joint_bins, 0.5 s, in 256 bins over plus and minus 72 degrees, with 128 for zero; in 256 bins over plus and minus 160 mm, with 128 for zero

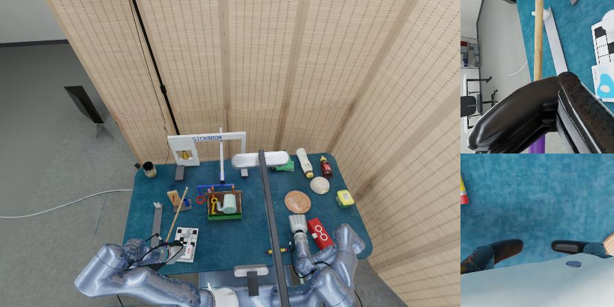R joints 41 -92 1 -116 -28 100 -60, 336 -260 67, 9 10 -99, 100 -5 9, 30, tips -7 95 117, -23 118 144, -25 79 89, -39 79 74, -58 82 68. L joints -64 -18 27 -124 152 24 42, 249 383 197, 52 64 -56, -16 -57 -80, 17, tips 2 98 117, 24 113 142, 24 77 86, 39 75 74, 56 75 66. Camera -57 62 1249, 62 -1 -79, -5 -100 -3

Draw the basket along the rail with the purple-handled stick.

131 125 148 128 144 124 131 91 128 128 128 128 128 128 128 128 128 128 128 128 128 128 128 155 117 103 138 99 115 152 0 128 128 128 128 128 128 128 128 128 128 128 128 128 128 128
